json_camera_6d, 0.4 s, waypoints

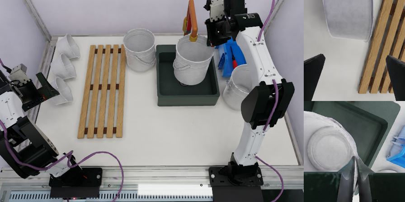R 225 -233 913, -29 -16 94, 91 -35 22, 2. L -422 -18 934, 14 -24 96, 88 -41 -23, 87. Camera 943, -1 -48 -88
{"right": {"position": [0.225, -0.233, 0.913], "rotation": [-0.294, -0.922, -0.252, 0.910, -0.351, 0.222], "gripper": 0.002}, "left": {"position": [-0.422, -0.018, 0.934], "rotation": [-0.445, -0.882, -0.157, 0.885, -0.406, -0.229], "gripper": 0.087}}

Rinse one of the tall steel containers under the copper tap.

{"right": {"position": [0.229, -0.237, 0.910], "rotation": [-0.290, -0.919, -0.269, 0.917, -0.347, 0.198], "gripper": 0.000}, "left": {"position": [-0.422, -0.018, 0.934], "rotation": [-0.445, -0.882, -0.157, 0.885, -0.406, -0.229], "gripper": 0.087}}
